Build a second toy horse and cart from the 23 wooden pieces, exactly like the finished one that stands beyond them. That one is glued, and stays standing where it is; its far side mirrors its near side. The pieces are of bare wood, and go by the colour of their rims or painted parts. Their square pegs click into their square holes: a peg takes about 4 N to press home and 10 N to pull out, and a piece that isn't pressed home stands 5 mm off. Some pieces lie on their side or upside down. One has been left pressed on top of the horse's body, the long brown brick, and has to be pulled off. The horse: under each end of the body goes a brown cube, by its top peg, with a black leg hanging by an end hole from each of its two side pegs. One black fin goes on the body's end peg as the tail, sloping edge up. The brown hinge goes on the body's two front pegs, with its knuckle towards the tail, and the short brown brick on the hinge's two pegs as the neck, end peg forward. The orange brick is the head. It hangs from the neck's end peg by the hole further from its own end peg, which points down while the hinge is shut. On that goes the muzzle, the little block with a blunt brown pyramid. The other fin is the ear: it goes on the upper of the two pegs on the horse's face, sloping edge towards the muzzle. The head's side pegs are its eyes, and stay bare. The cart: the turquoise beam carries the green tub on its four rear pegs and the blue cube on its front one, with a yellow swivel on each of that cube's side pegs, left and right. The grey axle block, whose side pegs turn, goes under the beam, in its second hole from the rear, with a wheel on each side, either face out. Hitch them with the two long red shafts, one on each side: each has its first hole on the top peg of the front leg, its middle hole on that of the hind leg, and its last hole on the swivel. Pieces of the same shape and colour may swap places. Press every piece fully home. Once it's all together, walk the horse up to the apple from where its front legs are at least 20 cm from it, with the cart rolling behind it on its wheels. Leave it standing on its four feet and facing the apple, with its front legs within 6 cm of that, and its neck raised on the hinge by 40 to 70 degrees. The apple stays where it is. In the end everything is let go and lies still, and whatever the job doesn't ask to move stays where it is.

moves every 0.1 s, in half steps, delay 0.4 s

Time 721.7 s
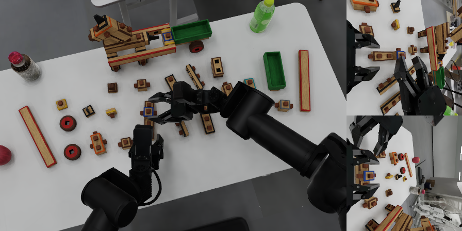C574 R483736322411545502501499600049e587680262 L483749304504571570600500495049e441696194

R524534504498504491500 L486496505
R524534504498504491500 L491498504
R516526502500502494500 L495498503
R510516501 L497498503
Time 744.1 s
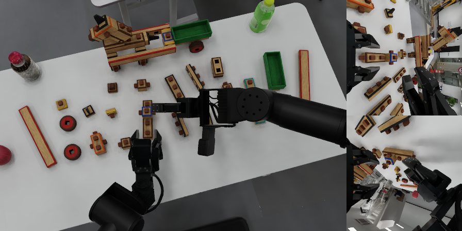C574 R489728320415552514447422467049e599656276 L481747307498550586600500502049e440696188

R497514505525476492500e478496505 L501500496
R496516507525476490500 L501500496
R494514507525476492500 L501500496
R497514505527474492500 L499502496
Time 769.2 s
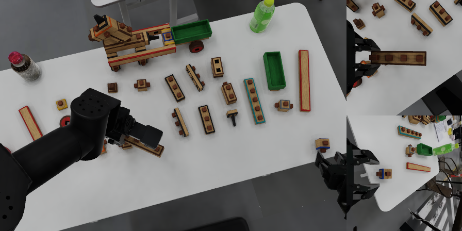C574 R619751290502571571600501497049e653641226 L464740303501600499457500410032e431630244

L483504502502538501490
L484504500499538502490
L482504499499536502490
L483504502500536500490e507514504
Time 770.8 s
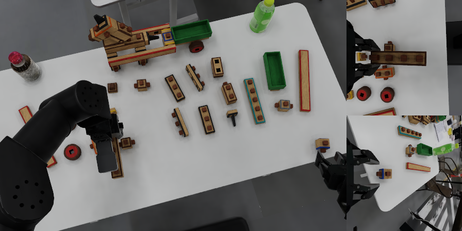C574 R619751290502571571600501497049e653641226 L455744303501600500402501479032e438636248

hold
hold
L515502504
L530504506
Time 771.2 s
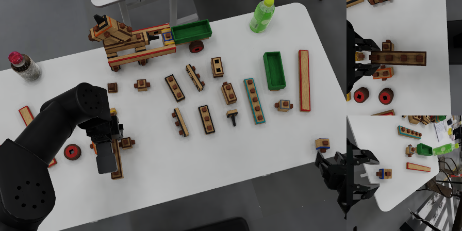C574 R619751290502571571600501497049e653641226 L454747303500600500402500479032e438638248

L534504505
L524502504
L518502503
L515502504
L514502504e501516498
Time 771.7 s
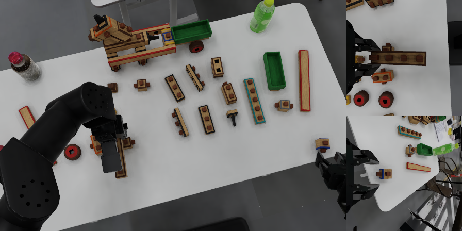C574 R619751290502571571600501497049e653641226 L458747303500600500402500480032e440638248

L512502503e499516498
L508506500
L502508501
L500508500
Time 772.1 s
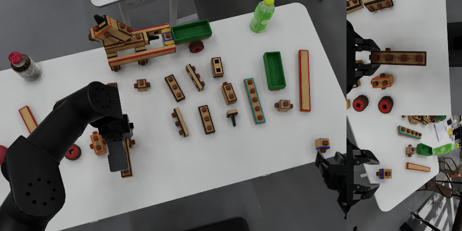C574 R619751290502571571600501497049e653641226 L462747304500600500402500480032e441639249

L501508498
L499506498
hold
hold
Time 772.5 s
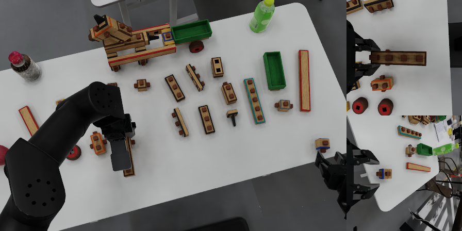C574 R619751290502571571600501497049e653641226 L463749305500600500402500479032e442642249

hold
L498502499
L498504499
hold
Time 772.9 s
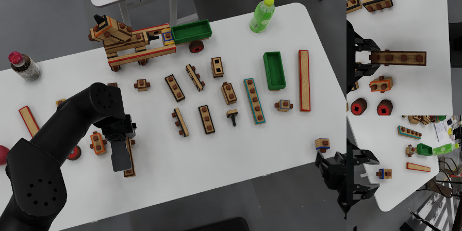C574 R619751290502571571600501497049e653641226 L463749304500600500402500479032e442642249

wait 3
L499506502
L501512502
L500510500
L501504498
hold
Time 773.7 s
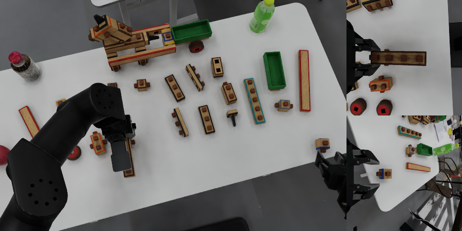C574 R619751290502571571600501497049e653641226 L463750305500600500402500479032e442643249

hold
hold
L501506498
L500512500
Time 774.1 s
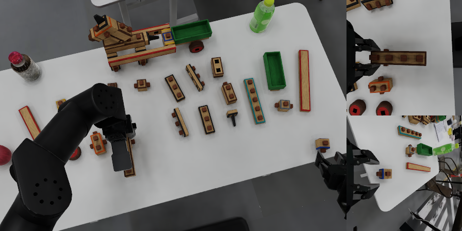C574 R619751290502571571600501497049e653641226 L463751305500600500402500479032e444644249

L498516499
L499512498500498500490
L499508496502496499490
L499508496501500502490e486508492
L500506494498508506490e501510498
L500508494496504501490
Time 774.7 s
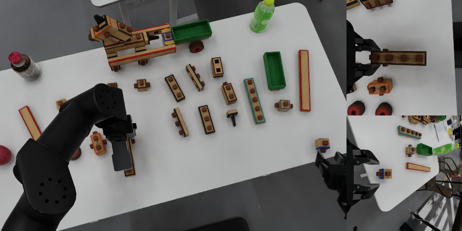C574 R619751290502571571600501497049e653641226 L463752305500600500402500479032e444645249

L500508494492498498490
L499504496497496497490
L499502496502498501490
L499502496
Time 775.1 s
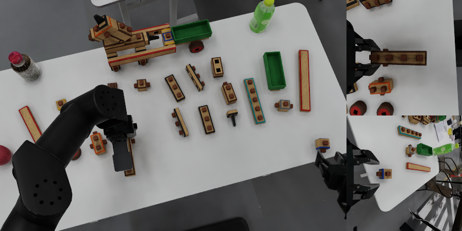C574 R619751290502571571600501497049e653641226 L463752305499600501402499481032e444646249

L499502496
hold
hold
hold
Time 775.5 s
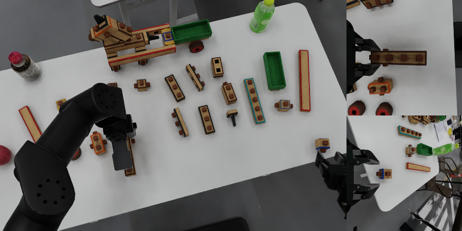C574 R619751290502571571600501497049e653641226 L463753305500600500402500479031e444646249

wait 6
L501476498
L500450500
L513432514502488494490
L526428519499478489490
L535442515495472486490
L539452518496466484490
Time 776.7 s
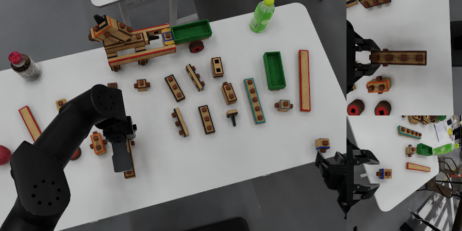C574 R619751290502571571600501497049e653641226 L463751304499600499402499480031e443645248

L542460515496464484490e480504489
L542460515495466486490e480504489
L546460512494466482490
L545460512494466482490
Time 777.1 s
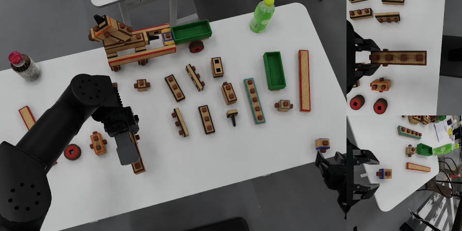C574 R619751290502571571600501497049e653641226 L469738305509600495409506460031e437640247

L540460512494466484490
L542460513491466485490
L542458515493466486490
L542456515496466484490
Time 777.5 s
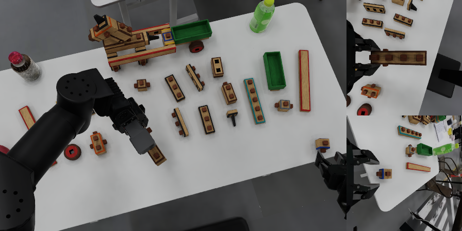C574 R619751290502571571600501497049e653641226 L478731307521598494423513437031e434640245

R477482510509504498500 L536460511495470486490
R455464521519508499500 L530466512497476489490
R439456530522508504500 L528470511497478489490
R461472521514504504500 L518478511500486494490
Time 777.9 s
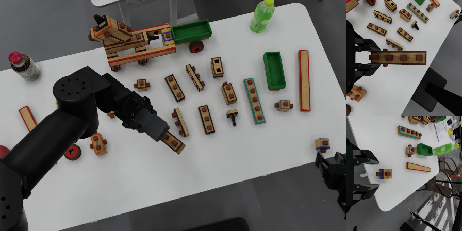C574 R619751290502571571600501497049e653642226 L485725309530595494440515421031e431639243

R461470523514504504500 L518476511500486494490
R454462527518508501500 L524472510498480491490
R441456530522508504500 L528468513497478489490
R460472520514506504500 L518476509498486493490e495506497
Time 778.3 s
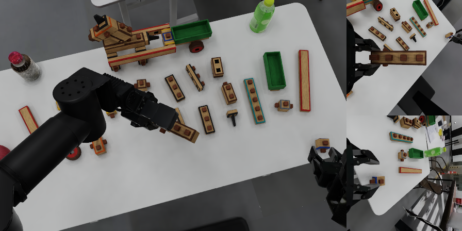C574 R612745293506562578600500493049e653646224 L491720310538592497456515412031e429638242

R460474519512504501500 L516476510500486494490e495506495
R447466521517504496500 L525476508496480491490
R436460523521504499500 L529472509497478489490
R457474516512502501500 L519480507500486494490
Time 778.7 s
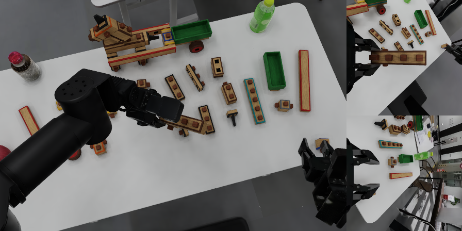C574 R604738298509553585599502488049e651653222 L495716311543590499468515406031e429637242

R455476513511500497500 L517480506498486493490
R443470514517500492500 L522474510496480491490
R430468515518498494500 L528470511497478489490
R454480511511498497500 L519480507498486493490
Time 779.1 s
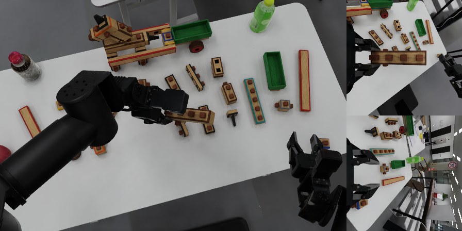C574 R594732301512543590599501486049e648661221 L499712312548588503481514403031e428638241

R453482506510498494500e476538490 L517480506498486493490
R439478505512496487500e467546485 L523476508498480491490
R429476504513496489500 L529470509497478489490
R455482505510498494500 L519480507498486493490
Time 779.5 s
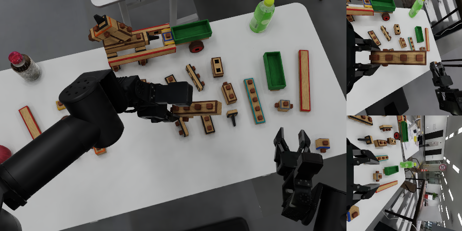C574 R584726304513533594599497487049e643669220 L504708313552585507495511401031e428638241

R451484504508496492500 L509488504
R438482500510492484500 L504494501
R425478501512492485500e454546488 L503494503
R452484502508496492500e464536478 L503494505
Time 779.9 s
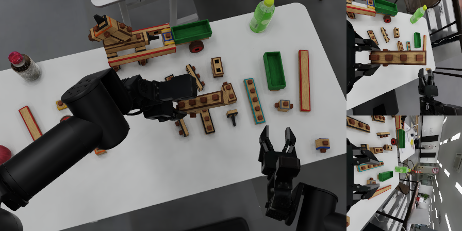C574 R573722304513524596599490489049e637677218 L508705314556582512508508401031e428638241

R455490499506496491500 L501494504
R439488497511492482500 L501496504
R424484497511490482500 L499496504
R451488500507494489500e466526487
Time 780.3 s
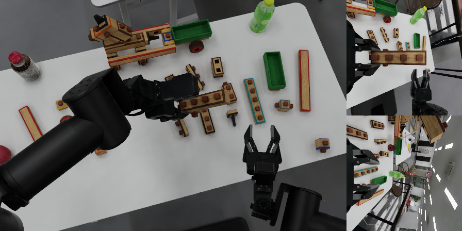C574 R561718304510515598598481493049e631684219 L508704314556582512509508401031e428638241

R452486500507494489500e463526482
R444490494508494484500
R427486494509490482500
R451490500505494489500
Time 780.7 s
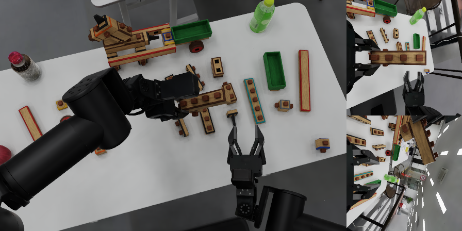C574 R549716304506507600595470496049e624689218 L508704314556582512509508401031e428638241

R451488500507494489500e466518497
R438486498511492482500e457520499
R431488495508492484500
R455490499507494489500
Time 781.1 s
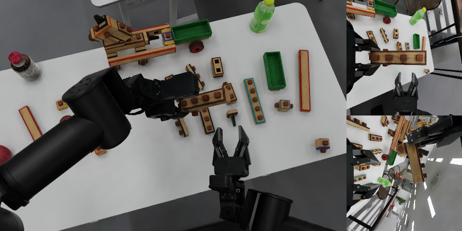C574 R537713303501501600591459500049e615694218 L508704314556582512509509401031e428638241

R462490503506494491500
R462492503505494489500
R462490503504494491500
R468490502504496493500e477508502
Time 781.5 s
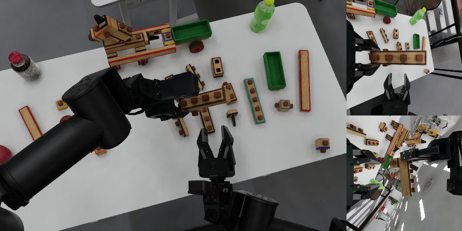C574 R526711302496495600586450501049e608697219 L508704315556582512509509401031e428638241

R479494503503498495500e482506499
R488498507
R495500513
R494496517
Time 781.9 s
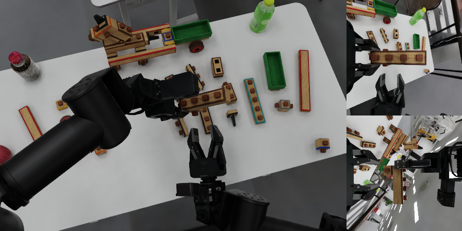C574 R520709302491492599582443503049e605698222 L508704315556582512509509401031e428638241

R495496517
R494496517502500499500
R496498514
R498498508
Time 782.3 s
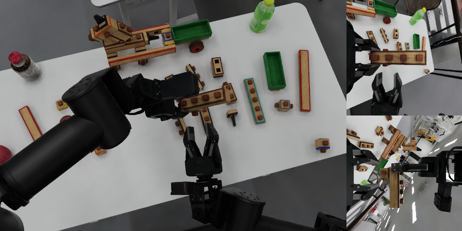C574 R518709304491491599582443502049e603698222 L508704315556582512509509401031e428638241

R497498503
R497498503
R498498501
hold
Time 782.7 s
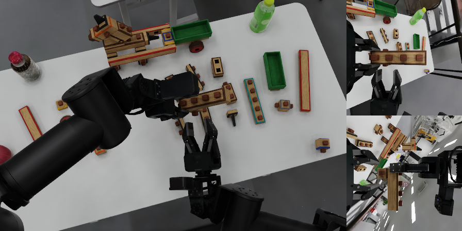C574 R517709306491491599581442502049e601698224 L508704315556582512509509401031e428638241

hold
R498498522
R496498538
R498494539
R496496530
R497498526
R498498522
R500498516
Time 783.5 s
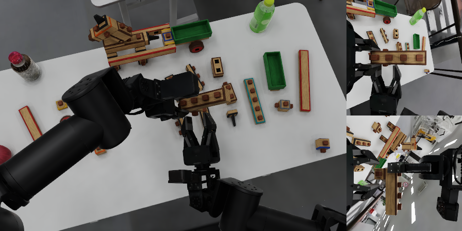C574 R517708311491491599581442502049e600698226 L508704315556582512509509401031e428638241

R499498512
R499498512
R498498514
R498498516
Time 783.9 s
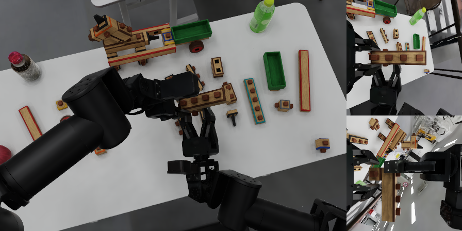C574 R516708316491490599581442502049e599698229 L508704315556582512509509401031e428638241

R499500510499500502460
R499500502499500502460
R500502500500500500462
R500500500500500500470
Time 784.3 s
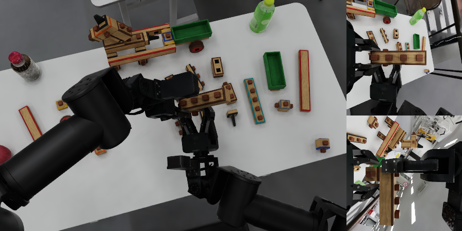C574 R516708319491490599581442502049e598698230 L508704315556582512509509401031e428638241

R501500498500500500470
R501500498500500500470
hold
hold
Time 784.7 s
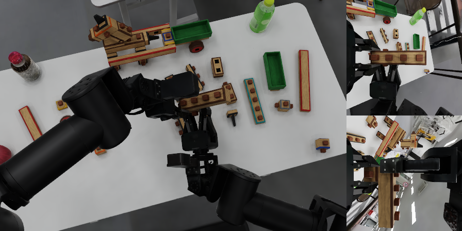C574 R516707319491490599582443502031e598698230 L508703315556582512509509401031e428638241

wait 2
L500502500500498500519
L500502500500500500519
L486480496500500500516
L473460493500500500505
L455454497500492500476
L447460499500484500475
L446490502500472500483
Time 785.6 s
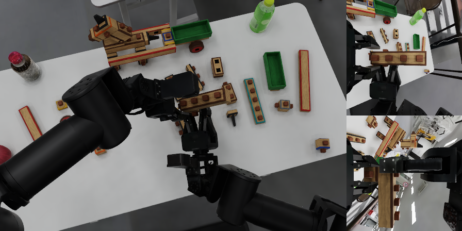C574 R516707319491490599582443502031e598698230 L508703314556582512509508401046e428637241

L451514506498464499500
L456530503496464499500
L455532505496464499500
L456532503497462497500
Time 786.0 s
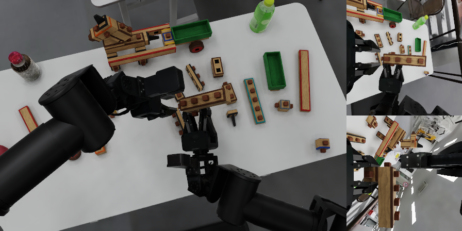C574 R516707319491490599582443502031e598698230 L499696314555582517518508402027e422634237

L456534503497462497500e487538478
L454534502494462498500
L456534503494462498500
R496502501496496501490 L455532505496462499500
